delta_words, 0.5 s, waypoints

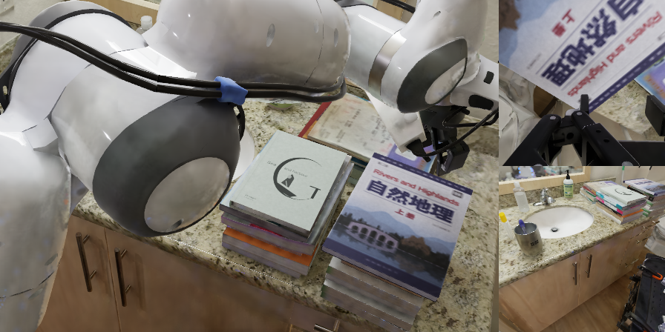R 355 587 673, 26 95 16, -26 -9 96, 60. Camera 813, 6 68 73, 100 -8 0

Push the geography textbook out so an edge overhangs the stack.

R right 40 down 38 away 36 tipnear 9 ccw 3 tipright 5 open 1
